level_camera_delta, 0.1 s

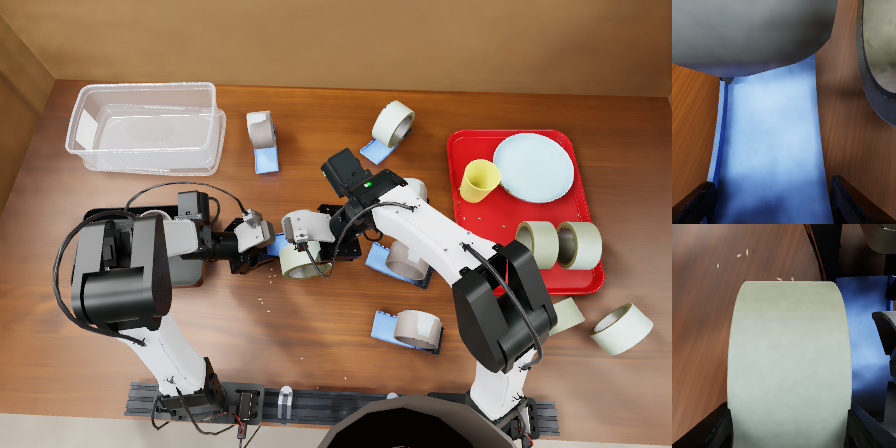R -38 791 281, -51 85 -12, -21 1 98, 48. L -145 891 324, 75 63 21, 28 0 -96, 54. Camera 908, 0 92 39, 100 0 0

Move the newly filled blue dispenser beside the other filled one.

R501500508500498500456 L500500500500500500459
